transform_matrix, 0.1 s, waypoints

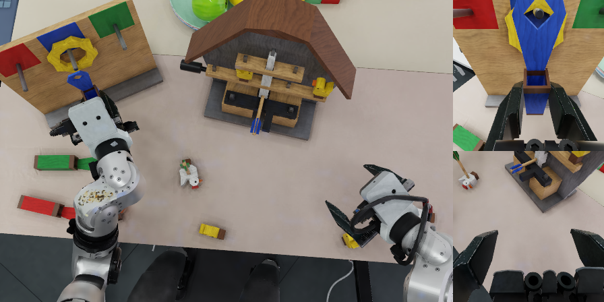R 262 -237 142, 59 54 -60, 72 -69 8, 82. L 374 186 154, 84 46 -29, 48 -88 0, 25. Camera 141 -49 820, 24 2 -97, 7 -100 0
right matrix: 0.371 0.715 0.592 0.262 0.477 -0.694 0.539 -0.237 0.797 0.082 -0.599 0.142; gripper: 0.082
left matrix: 0.252 0.484 0.838 0.374 0.138 -0.875 0.464 0.186 0.958 -0.002 -0.288 0.154; gripper: 0.025

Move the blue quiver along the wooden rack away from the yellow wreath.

left matrix: 0.255 0.482 0.838 0.377 0.139 -0.876 0.462 0.165 0.957 -0.001 -0.291 0.154; gripper: 0.000
